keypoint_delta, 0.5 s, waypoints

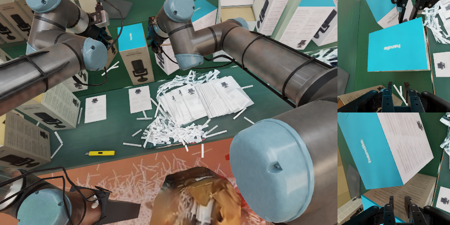R -123 530 615, -42 77 49, 13 58 -80, 25. L -292 510 607, 15 88 46, 11 45 -89, 26. Camera 749, -8 88 46, 100 9 0

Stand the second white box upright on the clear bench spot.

R489530373494466522492459558 L426451482443486554473431568
